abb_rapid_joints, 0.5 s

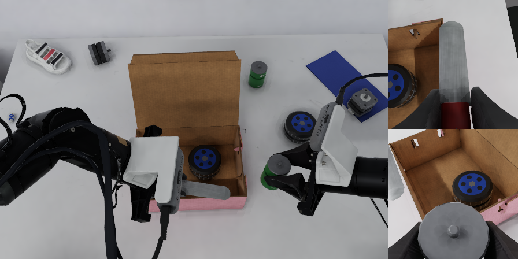R joints -1 74 -31 74 57 -110, 235 -127 157, 31 78 -54, 89 -43 -12, 38. L joints -31 80 -57 -40 57 82, 205 43 171, 1 -60 -80, -100 7 -6, 21. Camera 5 1 706, 49 2 -87, 1 -100 -2
T_ROB_R: MoveAbsJ [-0.9,74.1,-31.0,73.9,57.0,-109.8], vmax, fine, tool0;
T_ROB_R: g_MoveTo 38.5;
T_ROB_L: MoveAbsJ [-30.7,80.2,-57.0,-40.2,56.7,81.7], vmax, fine, tool0;
T_ROB_L: g_MoveTo 21.2;

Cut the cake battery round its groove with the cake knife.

T_ROB_R: MoveAbsJ [-7.0,87.4,-41.3,71.9,56.3,-108.1], vmax, fine, tool0;
T_ROB_R: g_MoveTo 0.0;
T_ROB_L: MoveAbsJ [-37.1,88.4,-70.6,-20.7,59.0,65.9], vmax, fine, tool0;
T_ROB_L: g_MoveTo 0.0;
